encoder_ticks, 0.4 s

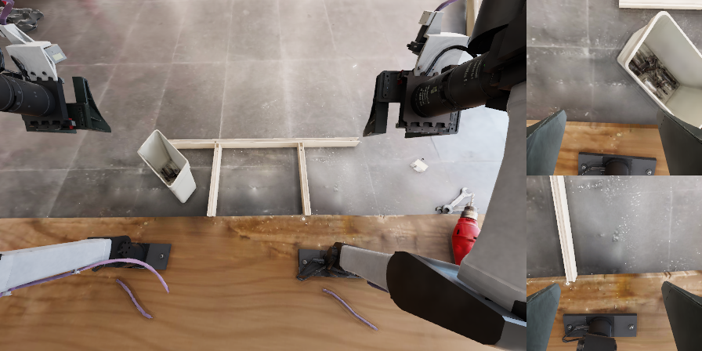R joints -12 85 110 -87 -6 -10, 272 -354 304, 48 1 -88, 0 -100 -1, 87. L joints 3 80 97 -76 -2 -1, 284 328 279, 52 7 -85, 8 -100 -3, 79. Camera 30 -103 618, 38 3 -92, 4 -100 -2
1914,3010,3296,1059,1977,1933,87,2081,2955,3156,1179,2023,2038,79

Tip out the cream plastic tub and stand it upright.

1914,3010,3296,1059,1977,1933,87,1866,2863,2975,1286,1699,1710,67
